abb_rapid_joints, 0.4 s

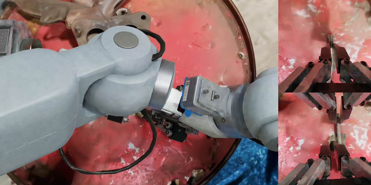R joints 2 86 -81 92 76 -24 20, 306 298 25, 14 68 -72, 98 -20 0, 9. L joints 162 16 -94 -120 -166 -41 -55, 331 341 30, 15 18 -97, 96 -25 10, 7. Camera 145 201 701, 29 16 -94, 4 -99 -15
T_ROB_R: MoveAbsJ [2.2,85.6,-81.2,92.4,76.1,-23.8,19.8], vmax, fine, tool0;
T_ROB_R: g_MoveTo 8.7;
T_ROB_L: MoveAbsJ [162.4,16.4,-93.5,-120.0,-166.3,-41.4,-55.4], vmax, fine, tool0;
T_ROB_L: g_MoveTo 6.9;

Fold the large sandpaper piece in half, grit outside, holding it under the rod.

T_ROB_R: MoveAbsJ [2.1,85.6,-81.2,92.5,76.1,-23.9,19.9], vmax, fine, tool0;
T_ROB_R: g_MoveTo 21.4;
T_ROB_L: MoveAbsJ [162.7,16.4,-93.4,-120.1,-166.2,-41.6,-54.9], vmax, fine, tool0;
T_ROB_L: g_MoveTo 0.0;
